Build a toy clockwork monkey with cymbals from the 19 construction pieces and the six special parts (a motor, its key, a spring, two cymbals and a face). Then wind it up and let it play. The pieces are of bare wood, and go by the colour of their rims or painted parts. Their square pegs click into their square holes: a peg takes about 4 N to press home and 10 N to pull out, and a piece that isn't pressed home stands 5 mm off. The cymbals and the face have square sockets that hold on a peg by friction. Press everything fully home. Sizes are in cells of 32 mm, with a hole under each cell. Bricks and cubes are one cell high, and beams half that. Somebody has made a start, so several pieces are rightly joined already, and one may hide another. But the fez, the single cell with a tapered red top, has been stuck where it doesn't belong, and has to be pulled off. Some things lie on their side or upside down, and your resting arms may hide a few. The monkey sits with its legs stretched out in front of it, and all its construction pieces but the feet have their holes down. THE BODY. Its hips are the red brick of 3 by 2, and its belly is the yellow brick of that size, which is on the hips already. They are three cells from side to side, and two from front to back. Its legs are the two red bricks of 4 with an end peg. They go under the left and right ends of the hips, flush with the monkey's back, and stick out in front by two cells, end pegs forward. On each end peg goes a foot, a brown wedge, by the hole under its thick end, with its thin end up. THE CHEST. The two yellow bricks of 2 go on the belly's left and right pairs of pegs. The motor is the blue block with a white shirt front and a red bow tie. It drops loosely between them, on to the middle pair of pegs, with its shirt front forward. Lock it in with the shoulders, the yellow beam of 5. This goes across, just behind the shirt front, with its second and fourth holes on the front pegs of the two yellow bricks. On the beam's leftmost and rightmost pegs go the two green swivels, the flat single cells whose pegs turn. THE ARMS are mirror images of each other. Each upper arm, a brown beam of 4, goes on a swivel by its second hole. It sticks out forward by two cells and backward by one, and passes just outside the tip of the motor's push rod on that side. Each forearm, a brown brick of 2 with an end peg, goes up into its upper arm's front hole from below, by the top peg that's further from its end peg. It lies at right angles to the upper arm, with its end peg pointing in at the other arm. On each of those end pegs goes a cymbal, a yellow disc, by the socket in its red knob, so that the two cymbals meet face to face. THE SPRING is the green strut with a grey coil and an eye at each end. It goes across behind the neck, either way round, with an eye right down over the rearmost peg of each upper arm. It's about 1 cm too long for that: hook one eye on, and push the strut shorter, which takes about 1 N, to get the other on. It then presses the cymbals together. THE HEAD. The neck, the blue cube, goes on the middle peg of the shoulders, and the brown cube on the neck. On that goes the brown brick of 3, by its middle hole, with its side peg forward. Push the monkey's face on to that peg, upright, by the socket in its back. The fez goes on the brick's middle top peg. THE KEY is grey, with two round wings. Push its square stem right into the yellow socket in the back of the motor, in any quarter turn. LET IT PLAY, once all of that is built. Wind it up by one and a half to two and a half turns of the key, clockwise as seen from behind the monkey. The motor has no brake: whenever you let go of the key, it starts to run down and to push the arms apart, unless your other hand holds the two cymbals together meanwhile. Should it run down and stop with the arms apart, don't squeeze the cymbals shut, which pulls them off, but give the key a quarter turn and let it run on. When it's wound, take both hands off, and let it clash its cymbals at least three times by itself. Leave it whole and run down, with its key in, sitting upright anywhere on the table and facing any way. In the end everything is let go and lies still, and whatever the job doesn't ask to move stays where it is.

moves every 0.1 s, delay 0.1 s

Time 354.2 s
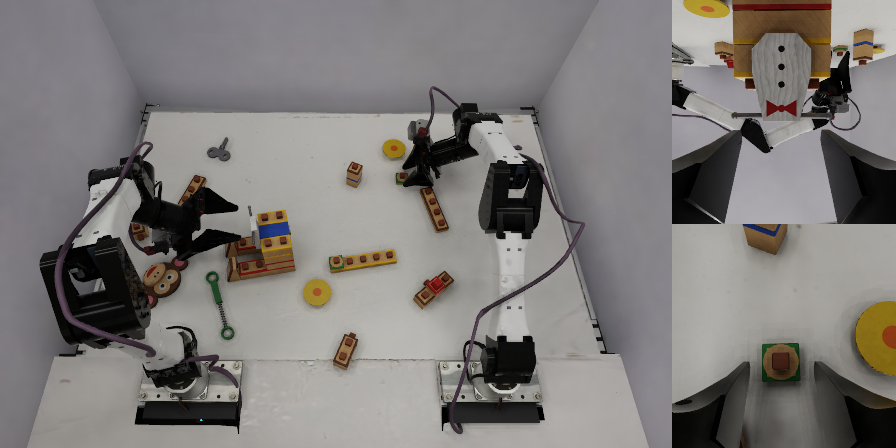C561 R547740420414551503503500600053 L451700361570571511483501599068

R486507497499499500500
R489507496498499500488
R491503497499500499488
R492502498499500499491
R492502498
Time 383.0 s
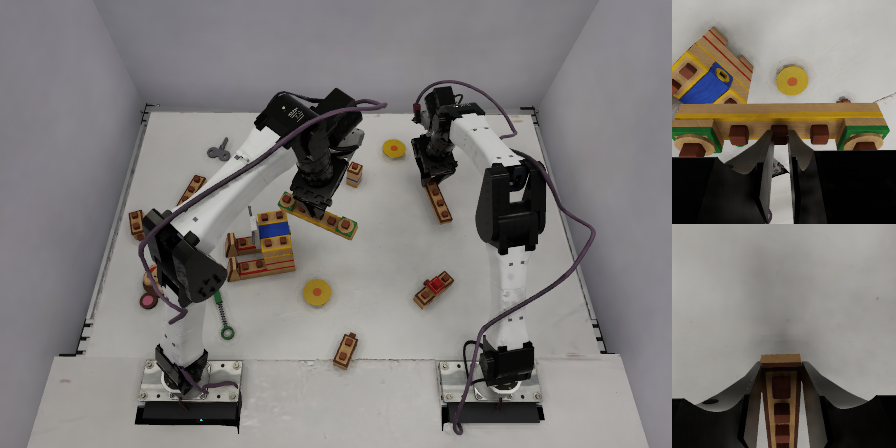C561 R561733410494597525597500524032 L493684358515597519587496451014

L471512503499530511490
L473521505496530513490
R497489499501499500490 L475522505496530513490
R494480497502499500490 L476521505495530512490
R487467494504498501490 L478520505495528511490
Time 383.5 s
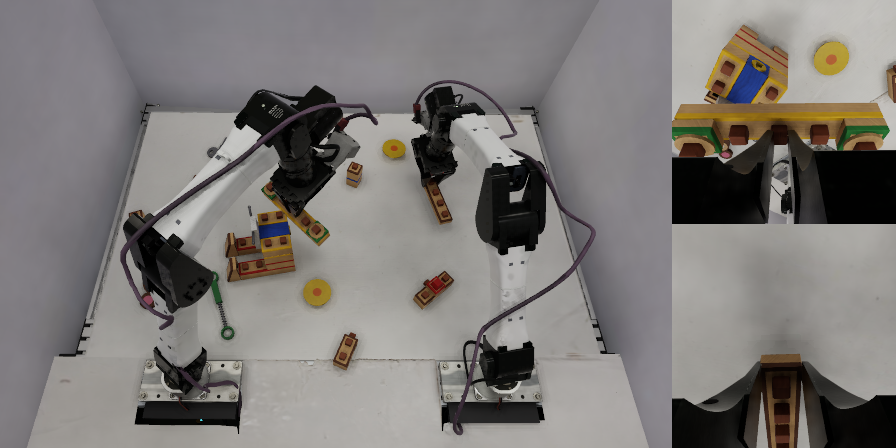C561 R562733410494597524597500524032 L482686360511598516566505425014

R480455491506496501490 L480517505495526509490
R476445490508495502490 L483516504495523508490
R473443487509495503490 L483517502494522508490
R473447484509495503490 L484517501494522508490
R474452481508496503490 L484517501493522508490
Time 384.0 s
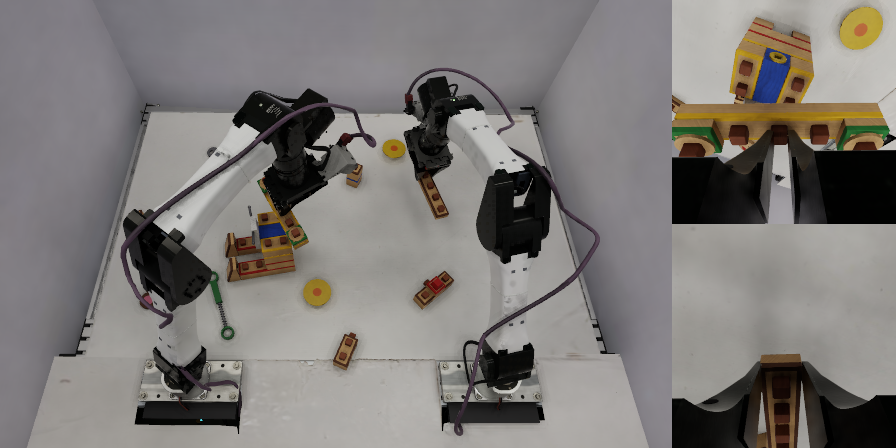C561 R554718407491594532595499531032 L476689362507599512545507411014

R481467484505497502490 L487514500494517506490
R481469483505497502490 L488513500494516506490
R480469481506497503490 L487515500493516506490
R477465476507496503490 L486515500493517506490
R480468483507497503490 L488514499493514506490
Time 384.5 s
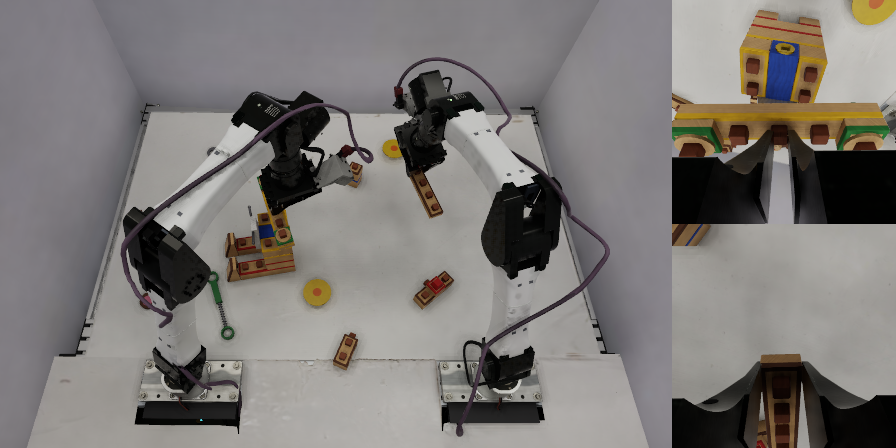C561 R547709401487593536593499536032 L473690364505599509531507405014

R479464484509497504490 L489518497493511505490
R480466482509497505490 L489522496494509504490
R478466476510496505490 L488527496494508504490
R481471483509497505490 L491520499496506502490
R480468483511497506490 L494516502499505500490
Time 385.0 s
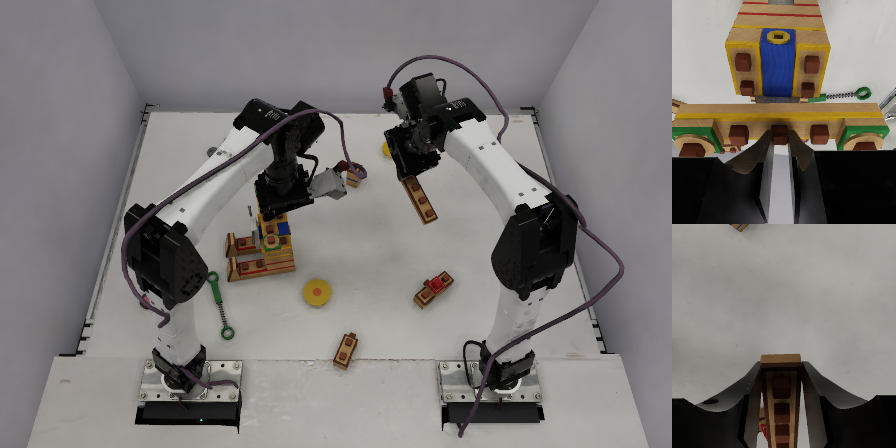C561 R539698390481589541590499544032 L468696363500600502522502402014

R480468483511497506490 L495516502500504499490
R478469476511496507490 L493521499499504500490
R481473483510496506490 L495517500499503500490
R482472481511496507490 L498513502499503500490
R483473480511496508490 L500508503499503500490
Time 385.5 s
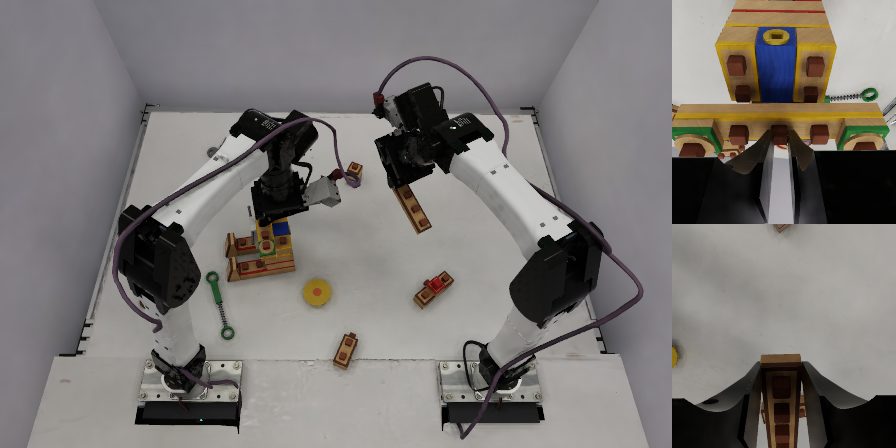C561 R533690381473584548587499550032 L466700363501600503520503402014

R480473472511495508490 L499507501499503500490
R482476480510496507490 L498507499498503501490
R483474480511496509490 L498507499498503501490
R486476478511496510490 L498505499498502501490
R485478469511495510490 L499504499
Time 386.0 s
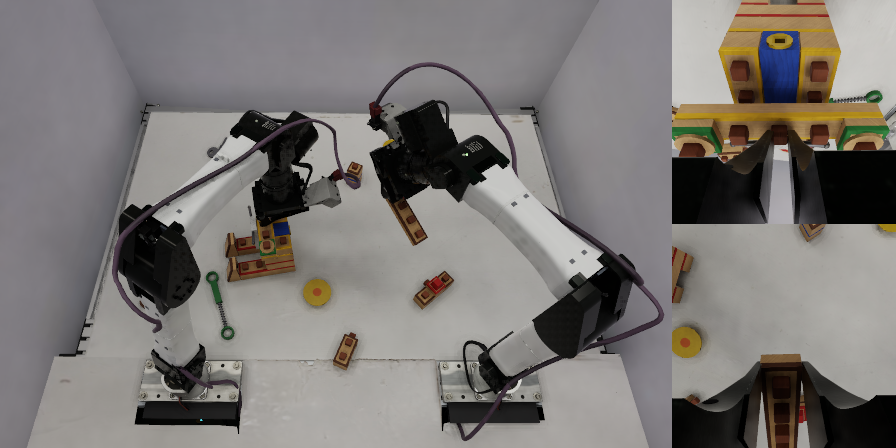C561 R529684370464578552583500556032 L466701363501600503519503402014

R485479478509496509490 L500503499
R486477478511496510490 L500503499
R487480478510496511490
R488485468510494511490
R488483476509495510490
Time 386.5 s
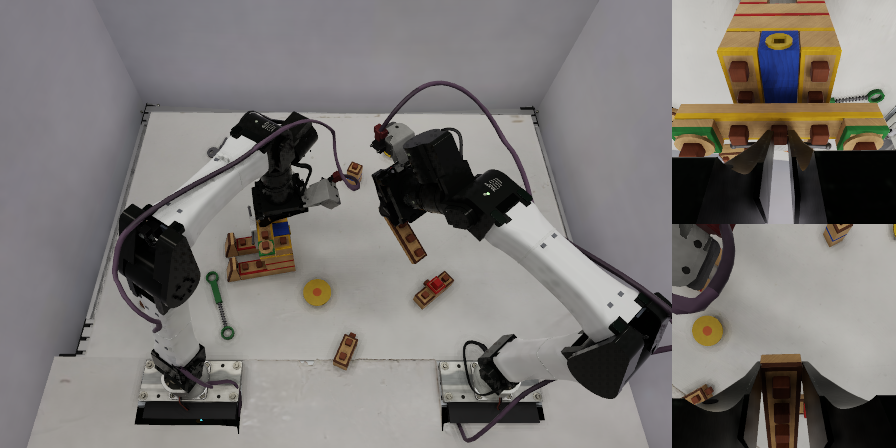C561 R526680355453570554577502564032 L466702363501600503518503402014

R483489479506495509490
R478499481503494506490
R474511476500493504490
R473519475497492500490
R473520479495494499490
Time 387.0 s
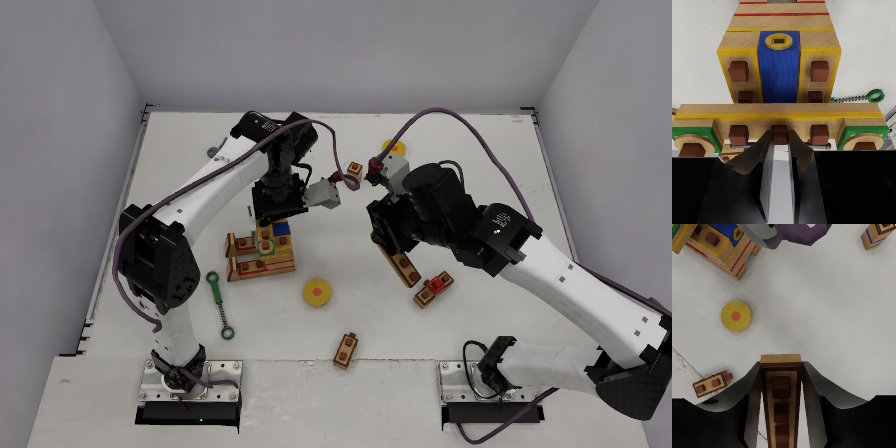C561 R521683343445568548568504573032 L466702363501600503518503402013

R471521482494494497490
R477517490495497498490
R478523488495497495490
R480525485495496494490
R477530478493494493490
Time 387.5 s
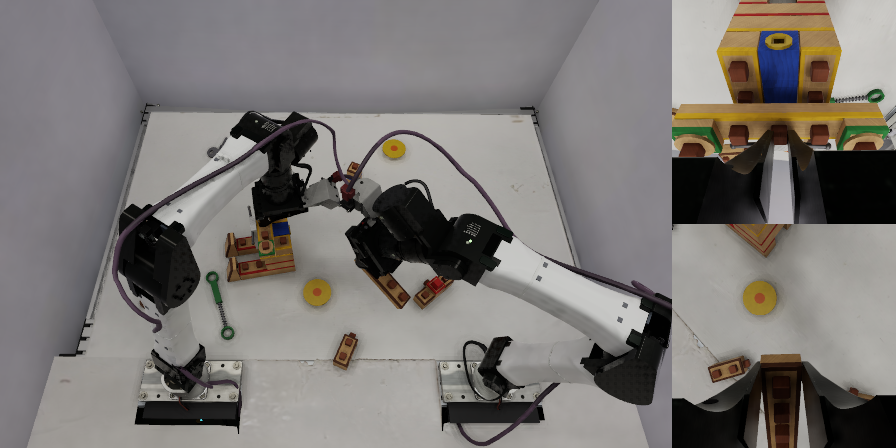C561 R514689336445574539563505578032 L466702363501600503518503402013

R482525484494496494490
R485526483494497493490
R485526479495496492490
R484532472494494490490
R488527479495496492490
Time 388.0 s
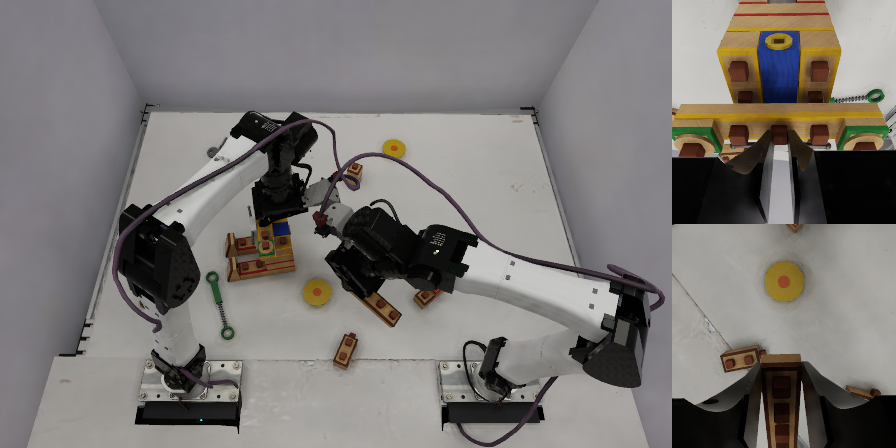C561 R507699326450582528554505584032 L466702363501600503518503402013

R492529479495497491490
R494529477495497490490
R492533470495495488490
R494529476496496489490
R498529476497497489490
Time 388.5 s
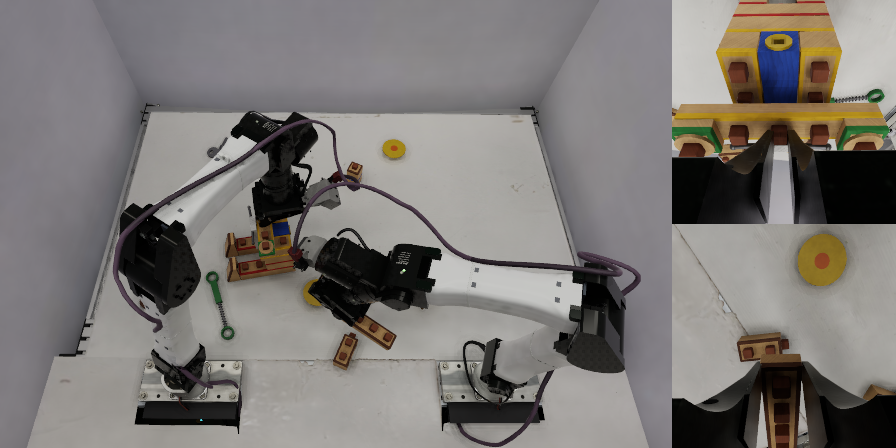C561 R504708317457588519548505588032 L466702363501600503518503402013

R500529476497497488490
R500532472497496487490
R500528476497496489490
R503526482498498490490
R503522486499499492490
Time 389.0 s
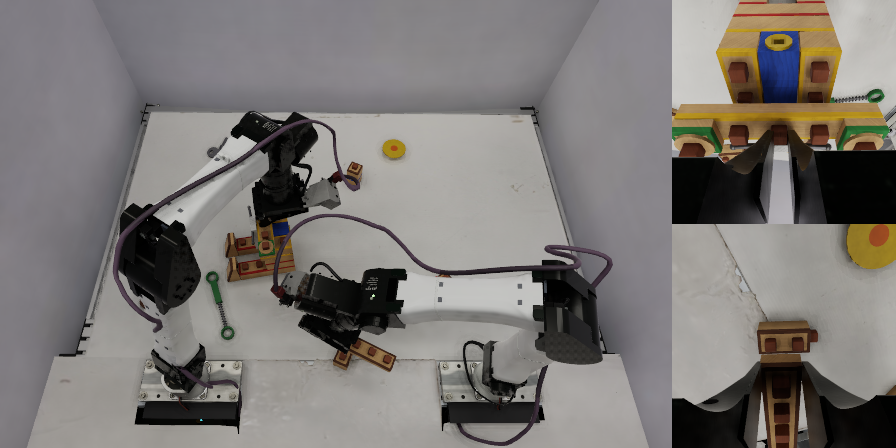C561 R503718307467594512541503591032 L466702363501600503518503402013

R503522486499499492490
R503522486500498492490
R502517492500500494490
R501515497501501496490
R500514500
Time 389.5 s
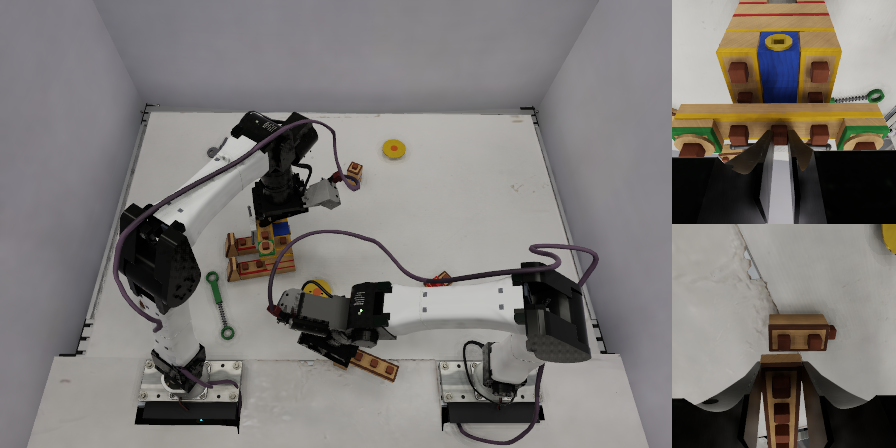C561 R504723302473596510538501592032 L466702363501600503518503402013

R499516500
R498516500
R497516500
R497515500
R497513500
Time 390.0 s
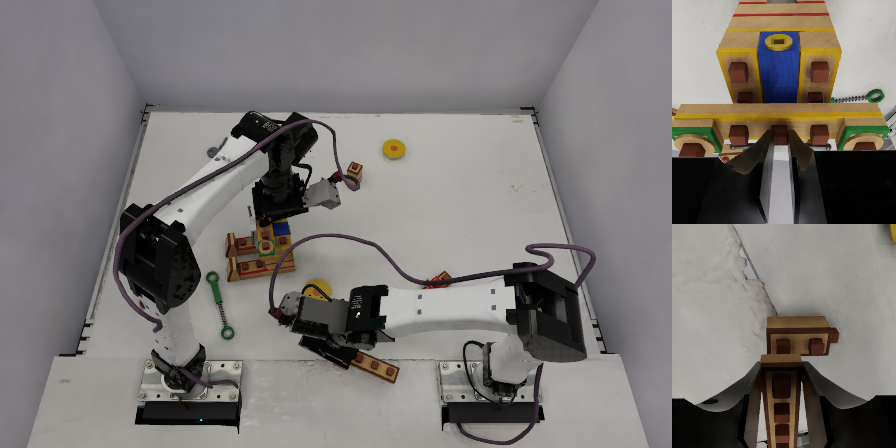C561 R505727302474596510538501592032 L466702363501600503518503402013

R497510500
R497508500
R497506500
R498507500
R499506500
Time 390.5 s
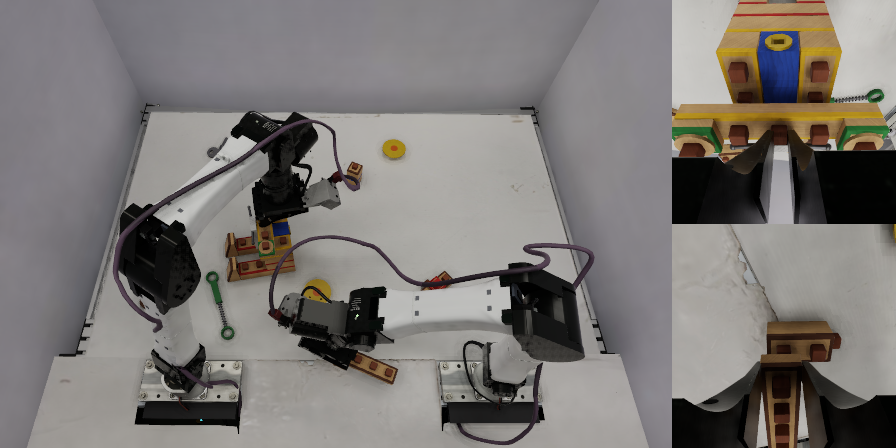C561 R504729302474596511539500592032 L466702363500600503518503402013

R499503501
hold
hold
hold
hold
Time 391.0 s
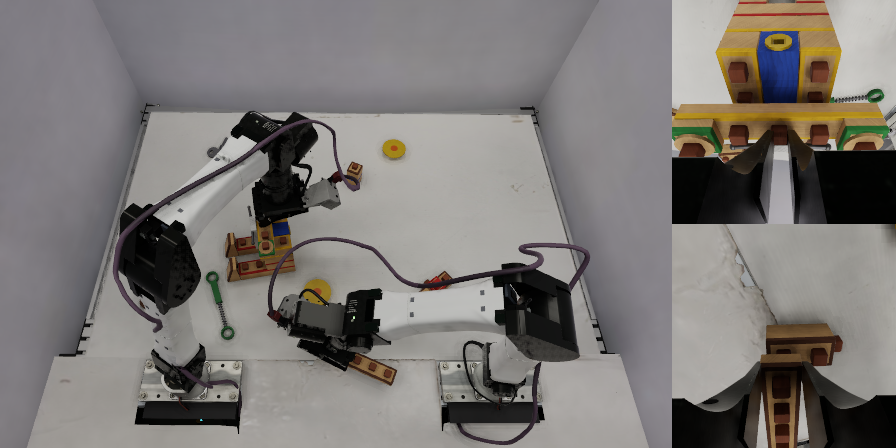C561 R504730302475596511539499592032 L466702363500600503518502402013

R500500501 L500501500
R500501502499499500490 L500502500
R500502503 L501503500500499499490
R500503503498499500490 L501503500
R500503502 L502502501
R501502501 L503502502502499497490
R501502501 L503501503502499497490
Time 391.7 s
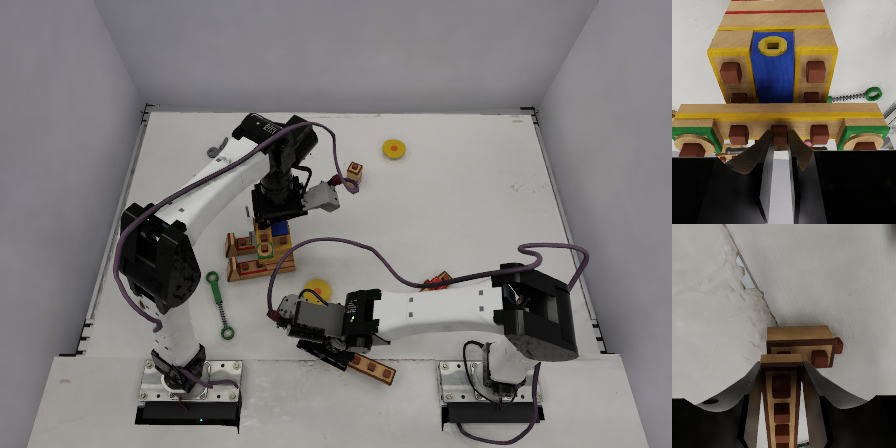C561 R504730302475596511540500592032 L465703362499600501518501402013

R501501501 L504500504503499497490
R501501501 L504497505503499497490
R501501501 L504496505503499497490
L504496505503499497490
L504496504503499497490
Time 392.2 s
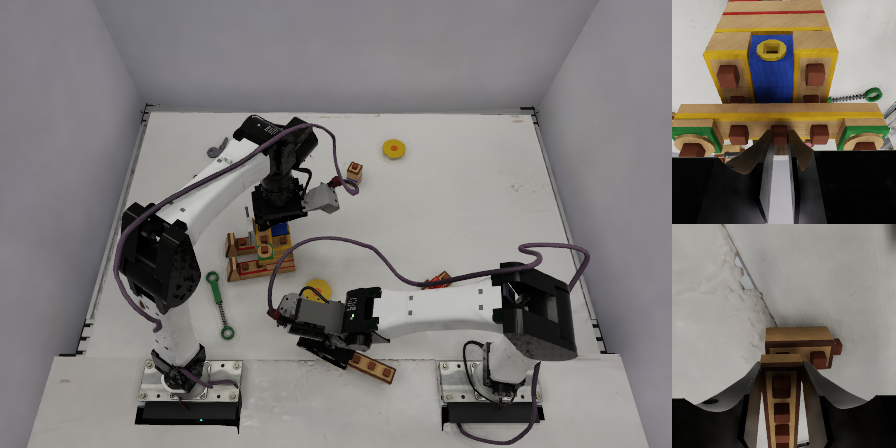C561 R504730303475596510539500592032 L465704362499600501518501402013

L504496504503499497490
L503496502502500498490
L502496502
L502496502
L502497502
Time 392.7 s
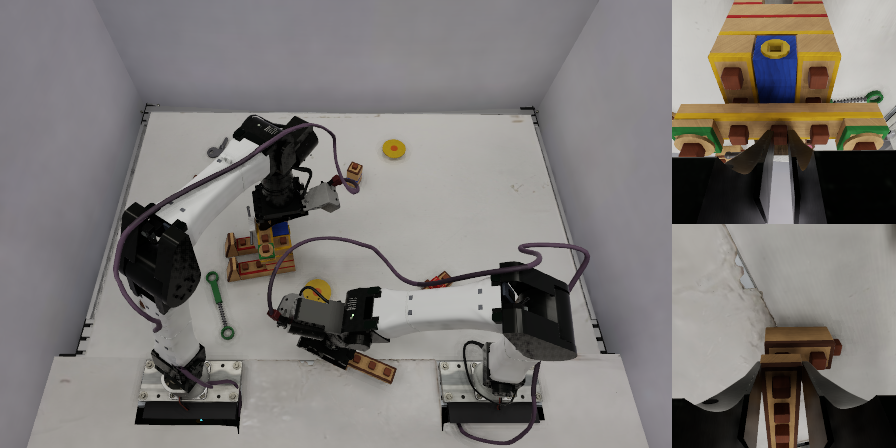C561 R504731303475596510538501592032 L466704363500600502518502402013

L501497501
L500497500
L499498499
L499498499
hold
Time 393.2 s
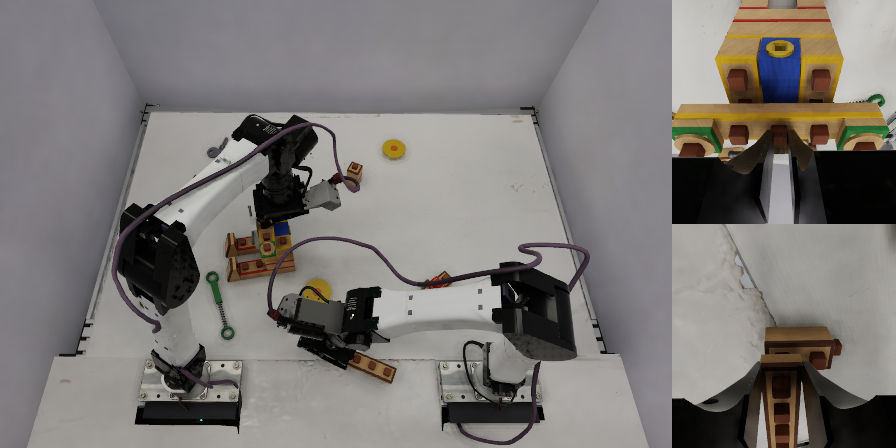C561 R504731303475596510538501592032 L466704363502600503518503402013

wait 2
R501501500 L499501499
R501502500500500499490 L499502499
R501503500 L499503499498500501490
R500503500500500499490 L499505499
R500502500 L499506499497500501490
R500502500500500499490 L500508499497500502490
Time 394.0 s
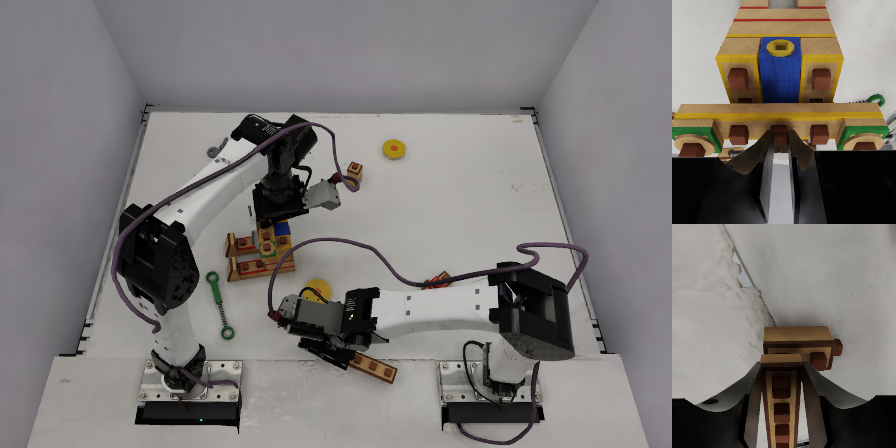C561 R505732303476597510538500592032 L466704363502600503519503402013

R500503500500500498490 L500509499496500502490
R501504500 L500511499496501503490
R501504500499500498490 L500511499496501503490
R500503500 L500511499496500503490
R500502500 L500510499496500503490
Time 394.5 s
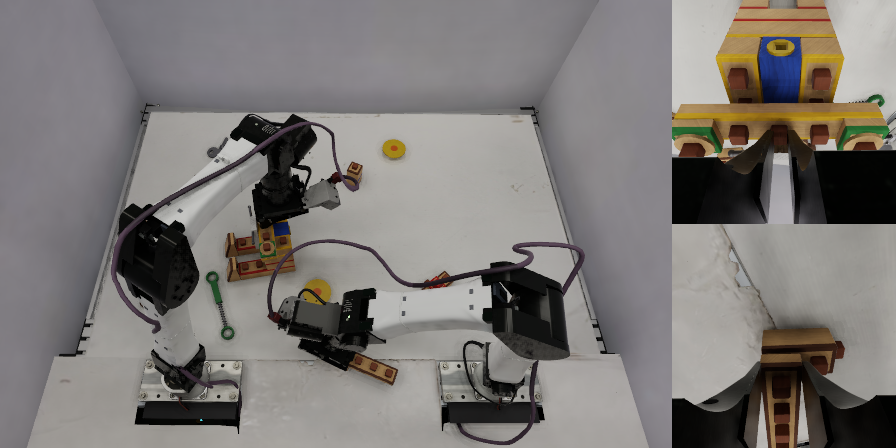C561 R505733302478597509538500592032 L466704363502600503519503402013

R500502500 L500510499496501503490
L500510499496501503490
L500510499496501503490
L500509499497500502490
L499506500
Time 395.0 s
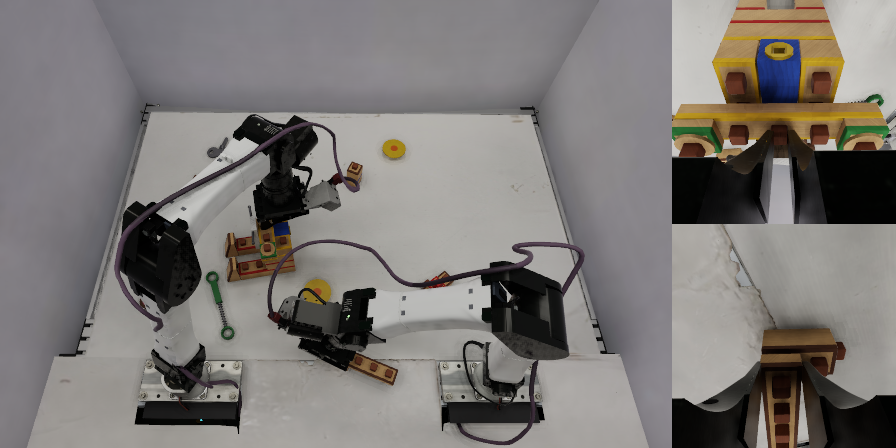C561 R505733302478597508538501592032 L466706363500600500519500402014

L499502499
L499502499
hold
L499502499
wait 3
L499502500
hold
hold
R503504499501499499490 L501508498499501500490
R505508498502498499490 L503515497
R508511497502498498490 L504519496497501500490
R510513497501498497490 L503521496495501500490
R510510498501499496490 L503518496495501500490
